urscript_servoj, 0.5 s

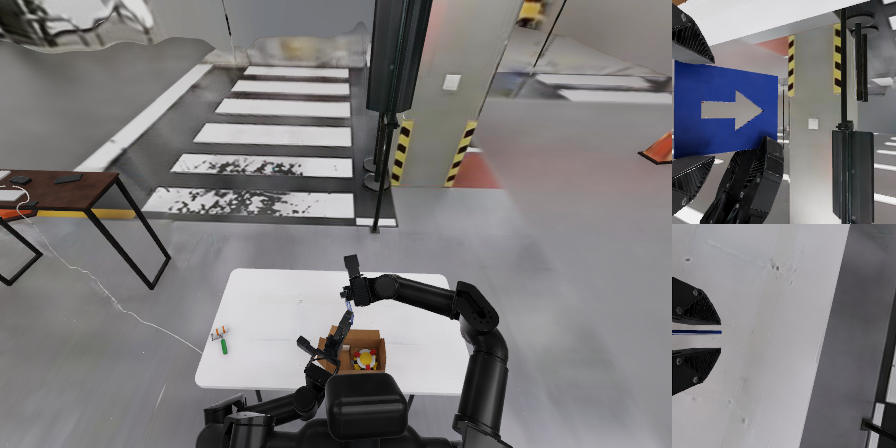R joints -105 -26 104 -93 -149 28 -58, 538 8 300, 46 14 -88, 27 -96 -1, 25. L joints -19 38 -71 -121 116 -46 -1, 464 -2 254, 89 -45 0, 0 0 100, 83. Camera -52 58 1299, 70 1 -71, 3 -100 2
servoj([-1.8270, -0.4453, 1.8165, -1.6317, -2.5923, 0.4857, -1.0177]) # right
rq_move(197) # right
servoj([-0.3266, 0.6658, -1.2339, -2.1150, 2.0258, -0.8054, -0.0207]) # left
rq_move(59) # left

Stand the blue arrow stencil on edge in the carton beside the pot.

servoj([-1.8088, -0.4433, 1.8061, -1.6287, -2.5851, 0.4896, -1.0264]) # right
rq_move(255) # right
servoj([-0.3267, 0.6659, -1.2341, -2.1152, 2.0280, -0.8028, -0.0197]) # left
rq_move(85) # left
